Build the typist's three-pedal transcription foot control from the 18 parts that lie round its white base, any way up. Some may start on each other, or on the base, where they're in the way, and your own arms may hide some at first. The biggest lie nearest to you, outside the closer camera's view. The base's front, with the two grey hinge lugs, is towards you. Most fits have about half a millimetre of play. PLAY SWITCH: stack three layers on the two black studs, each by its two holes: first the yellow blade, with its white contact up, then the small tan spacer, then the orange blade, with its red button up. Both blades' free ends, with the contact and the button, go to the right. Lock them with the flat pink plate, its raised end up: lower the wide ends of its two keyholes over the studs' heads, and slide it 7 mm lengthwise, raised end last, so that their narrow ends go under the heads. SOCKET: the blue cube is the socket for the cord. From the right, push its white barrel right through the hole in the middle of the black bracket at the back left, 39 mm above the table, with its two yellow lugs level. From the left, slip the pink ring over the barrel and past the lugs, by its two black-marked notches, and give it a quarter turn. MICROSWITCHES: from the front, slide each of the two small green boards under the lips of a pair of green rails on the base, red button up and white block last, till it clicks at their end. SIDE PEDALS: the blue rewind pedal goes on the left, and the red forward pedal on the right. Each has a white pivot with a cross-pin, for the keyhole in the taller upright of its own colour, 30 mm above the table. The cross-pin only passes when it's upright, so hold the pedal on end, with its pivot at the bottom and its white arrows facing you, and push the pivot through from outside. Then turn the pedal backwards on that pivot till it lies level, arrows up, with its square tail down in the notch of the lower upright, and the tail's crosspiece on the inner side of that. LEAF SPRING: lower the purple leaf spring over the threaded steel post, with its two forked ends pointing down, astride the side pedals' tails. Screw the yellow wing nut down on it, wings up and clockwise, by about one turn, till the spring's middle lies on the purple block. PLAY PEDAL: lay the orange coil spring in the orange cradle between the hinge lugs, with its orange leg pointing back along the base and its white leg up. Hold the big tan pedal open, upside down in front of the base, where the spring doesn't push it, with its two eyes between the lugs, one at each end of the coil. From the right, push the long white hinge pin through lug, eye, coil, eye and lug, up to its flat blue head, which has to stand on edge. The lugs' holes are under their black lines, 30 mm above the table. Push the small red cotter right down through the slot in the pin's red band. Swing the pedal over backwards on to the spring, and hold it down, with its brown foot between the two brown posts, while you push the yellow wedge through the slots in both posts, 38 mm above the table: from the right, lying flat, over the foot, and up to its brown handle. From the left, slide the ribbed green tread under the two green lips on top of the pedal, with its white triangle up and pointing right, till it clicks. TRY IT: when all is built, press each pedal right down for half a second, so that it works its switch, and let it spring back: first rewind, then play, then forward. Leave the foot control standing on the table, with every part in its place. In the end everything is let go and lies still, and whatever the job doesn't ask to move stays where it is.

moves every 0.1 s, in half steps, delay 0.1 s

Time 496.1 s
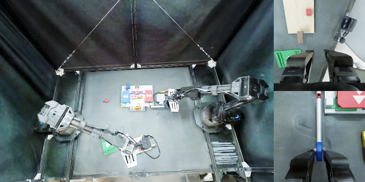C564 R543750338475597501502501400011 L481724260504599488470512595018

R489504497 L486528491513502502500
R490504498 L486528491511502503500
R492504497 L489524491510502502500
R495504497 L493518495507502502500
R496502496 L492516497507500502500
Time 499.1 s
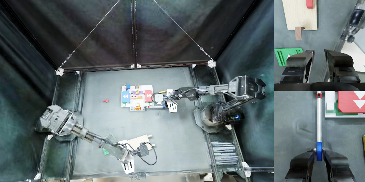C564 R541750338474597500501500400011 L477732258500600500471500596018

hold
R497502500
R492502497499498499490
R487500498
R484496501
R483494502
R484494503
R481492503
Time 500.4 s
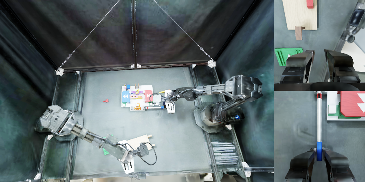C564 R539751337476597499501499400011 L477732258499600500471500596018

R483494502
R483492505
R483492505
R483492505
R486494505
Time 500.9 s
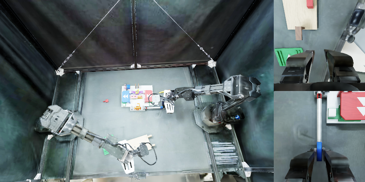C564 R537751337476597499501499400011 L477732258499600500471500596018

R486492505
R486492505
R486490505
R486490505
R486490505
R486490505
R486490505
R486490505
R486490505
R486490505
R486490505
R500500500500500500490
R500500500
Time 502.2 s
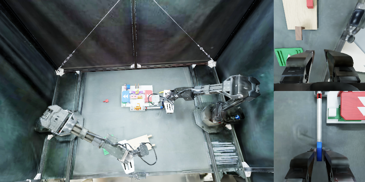C564 R537752337477597499502499400011 L477732258499600500471500596018

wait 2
R504496502
R508494500500502503490
R513492502
R515492505
R519494507501502501490
R521496505
R520496504501500501490
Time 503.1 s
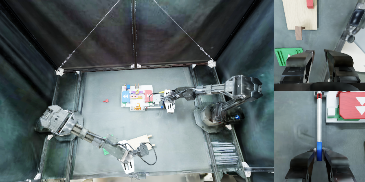C564 R538750337475597499501499400011 L477732258499600500471500596018

R510498502
R501502501
hold
R497502500
R496500501
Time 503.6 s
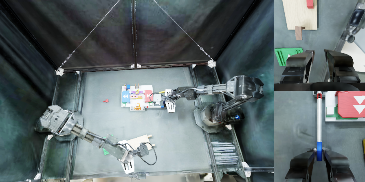C564 R538750337474597500500500400011 L477732258499600500471500596018

R494500500
R495500497
R493500498
R494502500
R494502500
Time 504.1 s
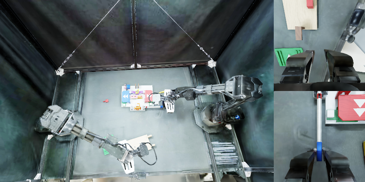C564 R537750337474597500501500400011 L477732258499600500471500596018

R496502498
R496500501
R496500501
R497500503
hold
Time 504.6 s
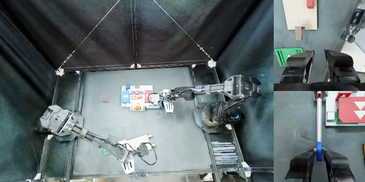C564 R536750337474597500501500400011 L477732258499600500471500596018

hold
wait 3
L509506519506496489500
L518514538513492478500
L523508552515492465521
L525498558517494458521
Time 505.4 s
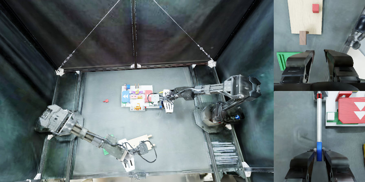C564 R536750337475597500501500400011 L479735262506600505468497595023

L524492557514498455512
L520492552512502457500
L514490533507504469500
L508494527506508471500
L504502526506510468500
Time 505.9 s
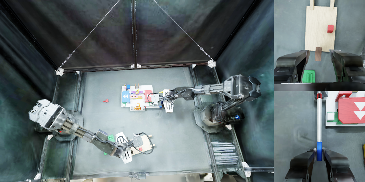C564 R536750337475597500501500400011 L483737273532593515466497594039

L505498517504510472500
L503502503502508482500
L500508497500506492500
L499508493499504493500
L497510494
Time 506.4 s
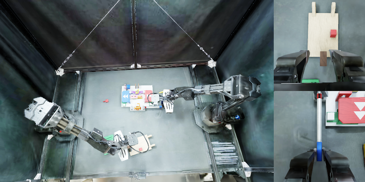C564 R536750337475597500501500400011 L483739276546588515470499595039

L497506494
L497508494
L497512494
L497514494
L497512497
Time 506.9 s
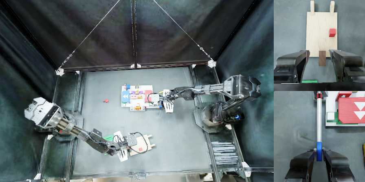C564 R536750337475597500501500400011 L483741275547587514470501595039

L499508499
L499504499
L499504499
L499504499
L499504499
L499504499
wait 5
L499506496
L497510494
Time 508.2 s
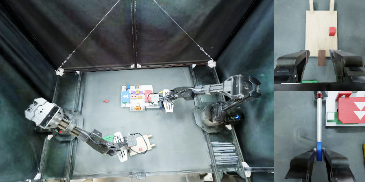C564 R536750337475597500501500400011 L483742275547587514471500596039

L497510494
L497510494
L497510494
L499508496
L499512499
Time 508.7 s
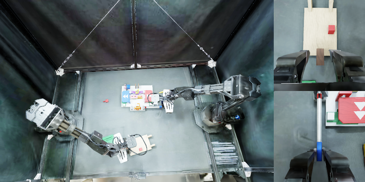C564 R536750337475597500501500400011 L482745274547587514471500596039

L500514500
L500512500
L500512500
L500514500
L500512500
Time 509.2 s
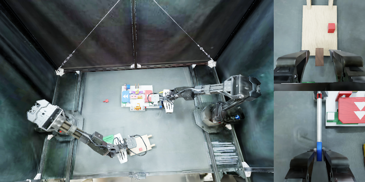C564 R536750337475597500501500400011 L482747273547587514471500596039

L499512501
L500512500
L500508500
L500506500
hold
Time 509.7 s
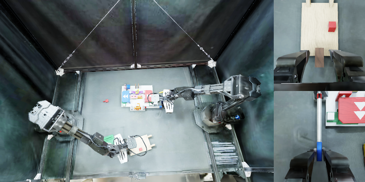C564 R536750337475597500501500400011 L482750273547587514471500596039

hold
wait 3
L500500500501500499461
L500498500501500499461
L497500500500502500475
L499500499500500500485
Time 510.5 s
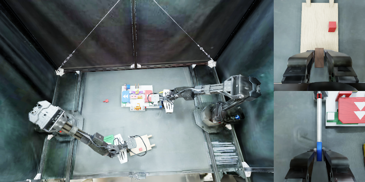C564 R536750337475597500501500400011 L482750273548587515471500596016

L499498501500500500485
L497500503501500501485
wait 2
L499494499
L499490501
L499480501
L500470500
L504460499
L509452495
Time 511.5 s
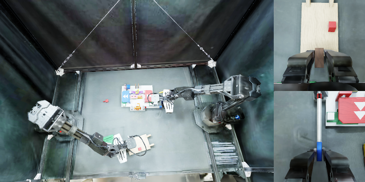C564 R536750337475597500501500400011 L481749274546588516471498596016

L512450495497500494490
L512452495497502494490
L510460493497502494490
L510466493497500494490
L509472495
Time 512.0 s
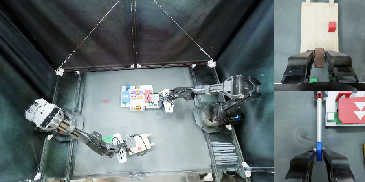C564 R536750337475597500501500400011 L481744274546588516471498596016

L510474493496502496490
L512476495496502496490
L510478496
L512476495497500494490
L511478498497500494490
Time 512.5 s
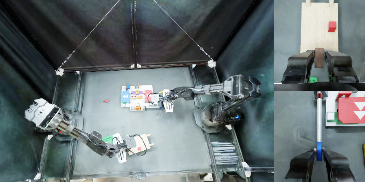C564 R536750337475597500501500400011 L481743274545588516471498596016

L510478496497500494490
L511478498497500494490
L511478498
L511478498497500494490
L511478498497500494490
L511478498497500494490
L510478496497500494490
L511478498497500494490
L511478498497500494490
L510478496497500494490
L511478498497500494490
L510478496497500494490
L510478496497500494490
L510478496497500494490
L511478498497500494490
L511478498497500494490
L510484499
L510486499
L509486498
L518484508497486497490
L529480514497470500490
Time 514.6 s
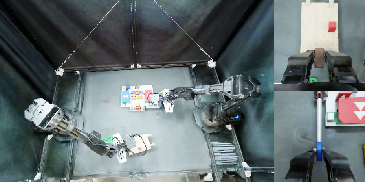C564 R536750337475597500501500400011 L482742273546587515470499595016

L534484520497460500490
L535490527497456503490
L534490529497456503490
L532492530497454503490
L527492530499454501490
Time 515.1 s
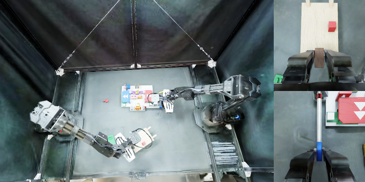C564 R536750337475597500501500400011 L487739277540588526444501583016

L525492528499456501490
L524490527499456501490
L521492527499456501490
L518494527499454501490
L517494525499456501490
